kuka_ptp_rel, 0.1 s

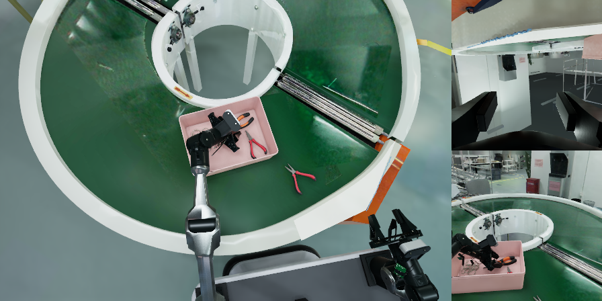R joints 3 0 1 -2 15 7, 191 -293 119, 99 4 -16, -3 100 6, 71. L joints -7 150 -137 -38 59 75, 598 112 29, 39 -58 -71, 89 42 14, 45. Camera 246 211 996, 27 -5 -96, -18 -98 0

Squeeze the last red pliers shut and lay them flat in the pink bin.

L: PTP_REL {A1 -0.01, A2 0.02, A3 -0.09, A4 0.07, A5 -0.03, A6 -0.15}
L: GRIP(45.4)
